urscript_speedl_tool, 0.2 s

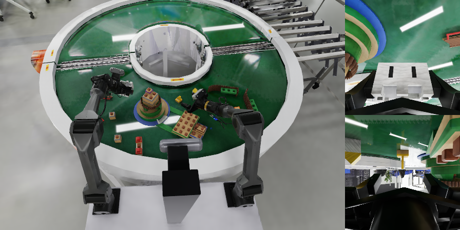R 106 848 693, -69 38 62, -67 1 -75, 85. L -258 790 703, 17 85 50, -95 0 31, 74. Camera 920, 1 82 57, 100 -1 0

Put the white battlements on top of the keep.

speedl(in_tool([0.000, 0.000, 0.000, 0.00, 0.00, 0.00]), a=5) # right
rq_move(1) # right
speedl(in_tool([-0.099, -0.162, -0.117, 0.13, -0.03, 0.21]), a=5) # left
rq_move(158) # left
